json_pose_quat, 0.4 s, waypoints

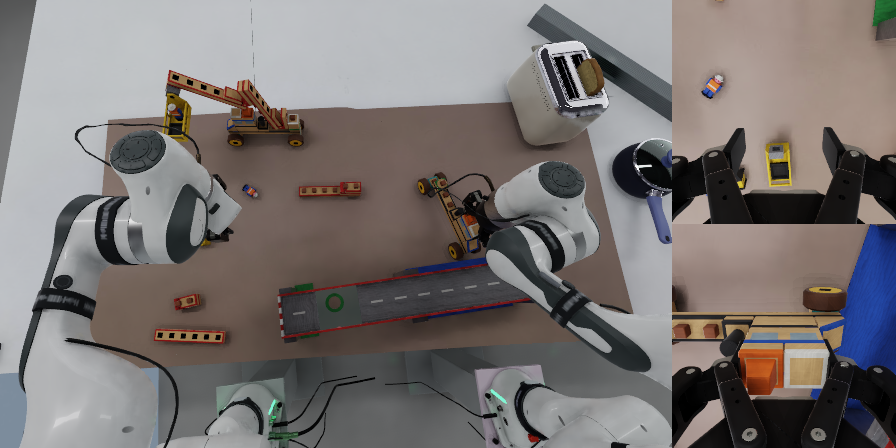R 489 -235 129, 1 0 -100, -95 -30 -1, 64. L 517 379 226, 0 0 -100, -100 -7 0, 68. Camera 324 140 934, 23 -2 -97, -5 -100 1
{"right": {"position": [0.489, -0.235, 0.129], "rotation": [0.001, -0.805, 0.593, -0.004], "gripper": 0.064}, "left": {"position": [0.517, 0.379, 0.226], "rotation": [0.001, 0.731, -0.683, 0.001], "gripper": 0.068}}

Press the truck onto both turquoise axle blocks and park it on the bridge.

{"right": {"position": [0.507, -0.230, 0.127], "rotation": [-0.002, -0.805, 0.593, -0.003], "gripper": 0.024}, "left": {"rotation": [0.001, 0.731, -0.682, 0.001]}}
